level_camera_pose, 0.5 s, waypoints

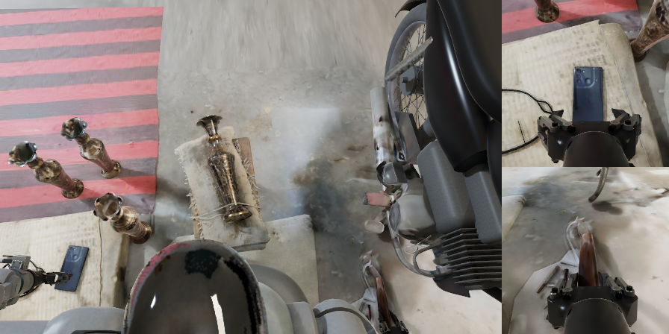R 538 1435 14, 0 70 71, 100 0 0, 40. L -667 1282 139, 2 98 22, 100 0 -9, 96. Camera 1472, 1 92 40, 100 -1 0
R635859254500570571600500500040 L333820285502598522600500491096

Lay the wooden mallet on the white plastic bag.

R635860254501571571600500499000 L333820285502598521600500491097
